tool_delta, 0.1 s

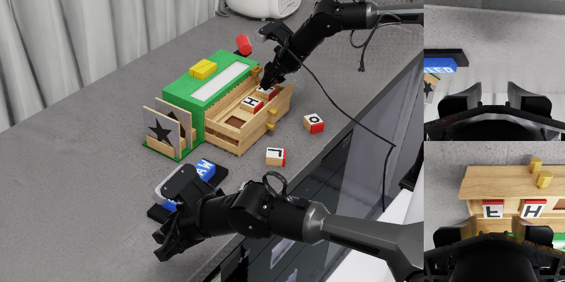R 145 693 1090, -41 86 29, -59 -1 -81, 52. L -75 689 611, -61 67 43, -57 0 -82, 40. Camera 806, 0 63 78, 100 0 0

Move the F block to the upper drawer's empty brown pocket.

R499498498499499500501 L500500500500500500501
